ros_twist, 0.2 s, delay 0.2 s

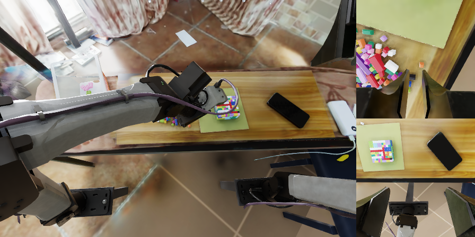R 273 -359 317, 49 -1 -87, -2 -100 0, 87. L 254 -66 62, 17 -51 -84, -95 -31 -1, 20. Camera 55 2 557, 37 -4 -93, -6 -100 3

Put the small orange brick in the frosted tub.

right_twist: {linear: {x: 0.000, y: 0.000, z: 0.000}, angular: {x: 0.00, y: 0.00, z: 0.00}}
right_gripper: {position: 0.087}
left_twist: {linear: {x: 0.003, y: 0.008, z: 0.004}, angular: {x: 0.03, y: 0.00, z: 0.03}}
left_gripper: {position: 0.020}
